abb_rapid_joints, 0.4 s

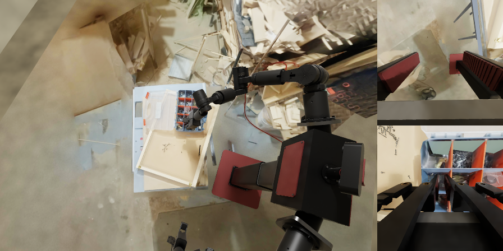R joints -46 79 78 -91 25 108 28, 538 -138 81, 27 3 -96, 26 -97 5, 12. L joints 49 72 -97 -114 -49 142 -50, 378 450 167, 3 -5 -100, -2 -100 5, 86. Camera 421 185 1273, 8 -26 -96, -95 -31 0
T_ROB_R: MoveAbsJ [-45.9,79.2,77.9,-90.5,25.4,107.8,28.5], vmax, fine, tool0;
T_ROB_R: g_MoveTo 11.9;
T_ROB_L: MoveAbsJ [49.5,72.2,-96.6,-114.2,-49.1,141.8,-49.7], vmax, fine, tool0;
T_ROB_L: g_MoveTo 85.6;

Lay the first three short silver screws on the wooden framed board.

T_ROB_R: MoveAbsJ [-45.7,79.6,77.5,-90.6,24.9,108.7,29.3], vmax, fine, tool0;
T_ROB_R: g_MoveTo 13.0;
